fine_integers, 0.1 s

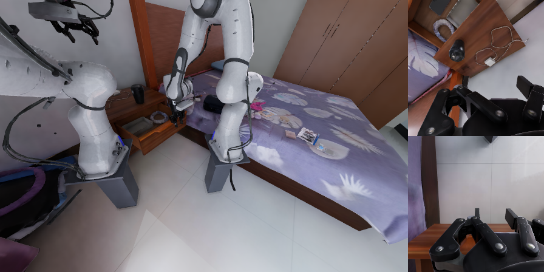R 282 -64 -50, -15 -15 -98, -69 72 0, 55. L 350 365 397, 48 -2 -87, 0 100 -2, 88. Camera -507 3 538, 71 -25 -65, -22 -97 12
28151,-6351,-5049,10979,-27280,1251,5464,35032,36521,39668,-120,26363,-284,8840

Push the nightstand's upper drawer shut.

28342,-5972,-5457,11228,-27228,1144,5403,35032,36521,39670,-119,26362,-284,8849
